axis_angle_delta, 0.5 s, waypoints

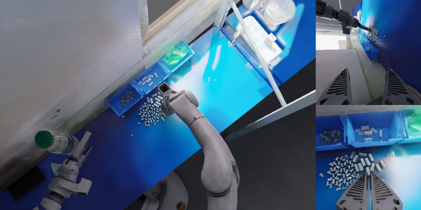R 571 25 17, 13 20 -97, 84 -54 1, 11. L 281 255 150, 93 0 -37, -37 2 -93, 119. Camera 271 -54 1393, 20 8 -98, 38 -93 0

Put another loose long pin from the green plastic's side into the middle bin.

right position: 0.6 0.7 4.5; rotation: 0.88 -0.47 0.10 2.5; gripper: 0.0
